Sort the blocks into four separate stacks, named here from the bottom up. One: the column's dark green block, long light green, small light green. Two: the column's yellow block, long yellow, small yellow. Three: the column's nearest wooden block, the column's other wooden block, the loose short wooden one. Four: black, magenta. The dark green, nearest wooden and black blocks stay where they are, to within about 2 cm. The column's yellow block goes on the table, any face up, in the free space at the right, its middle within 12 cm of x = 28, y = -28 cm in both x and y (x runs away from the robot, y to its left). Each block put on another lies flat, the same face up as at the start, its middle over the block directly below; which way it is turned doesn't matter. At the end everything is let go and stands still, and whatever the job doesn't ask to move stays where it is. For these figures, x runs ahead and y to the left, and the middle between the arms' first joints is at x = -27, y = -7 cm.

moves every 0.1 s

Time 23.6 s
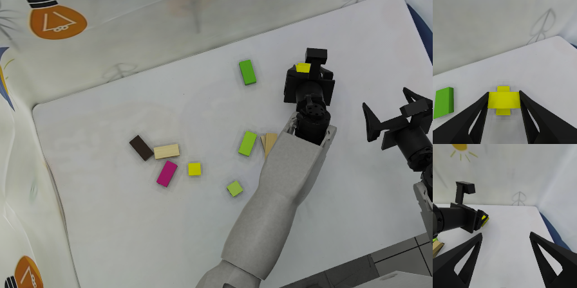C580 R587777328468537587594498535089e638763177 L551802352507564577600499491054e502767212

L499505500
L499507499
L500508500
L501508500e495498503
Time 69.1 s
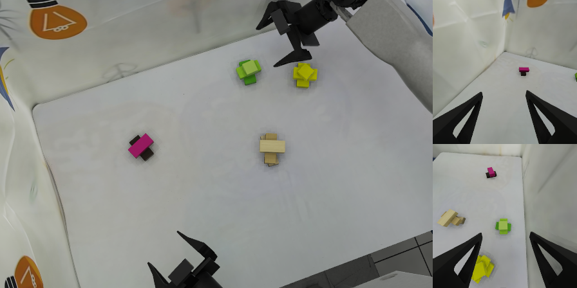C580 R526783357430565471460499592089e632747288 L472771250433537565570500572080e527743108

hold
hold
hold
hold
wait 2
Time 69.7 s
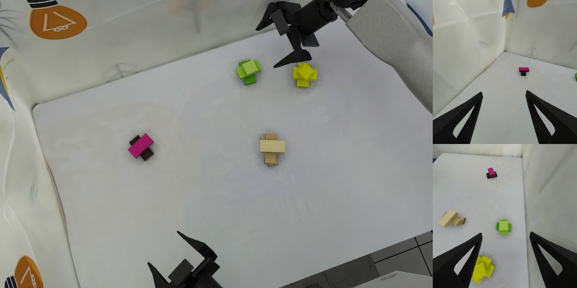C580 R526783356430565470460499592089e632747288 L472771250433537565570500572080e527743108

hold
hold
hold
hold
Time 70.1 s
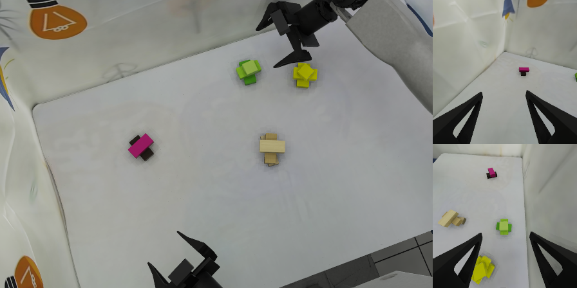C580 R526783356430565470460499592089e632747288 L472771250433537565570500572080e527743108

hold
hold
hold
hold
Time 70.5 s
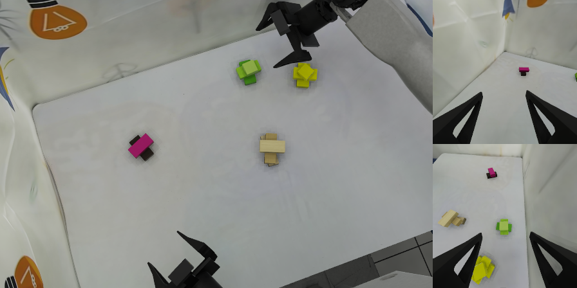C580 R526783356430565470460499592089e632747288 L472771250433537565570500572080e527743108

done
